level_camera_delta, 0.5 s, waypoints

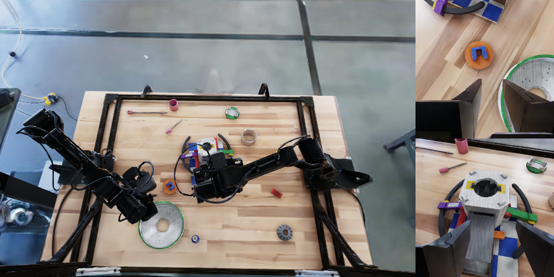R 31 906 324, -20 66 72, 97 1 26, 50. L -198 922 207, 45 87 22, 50 -4 -87, 24. Camera 1024, 1 91 42, 100 -1 0

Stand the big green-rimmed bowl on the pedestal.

R548500530512462504501 L480499468492504524499
